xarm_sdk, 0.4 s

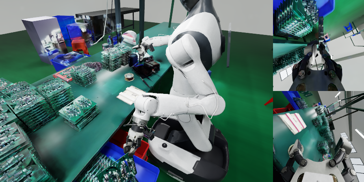R 432 -71 257, -13 98 -14, 45 18 88, 119. L 62 621 92, -6 69 -72, -89 29 36, 4. Camera -118 861 703, 40 -67 -62, -86 -51 0
right.set_servo_cartesian([431.9, -70.9, 256.6, 98.9, -27.6, -176.7])
right.set_gripper_position(841)
left.set_servo_cartesian([62.4, 621.4, 92.1, 153.3, 36.6, -124.8])
left.set_gripper_position(26)

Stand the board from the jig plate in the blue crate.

right.set_servo_cartesian([431.9, -71.0, 256.3, 99.0, -27.6, -176.7])
right.set_gripper_position(845)
left.set_servo_cartesian([41.6, 610.4, 40.2, 154.9, 33.8, -114.6])
left.set_gripper_position(0)
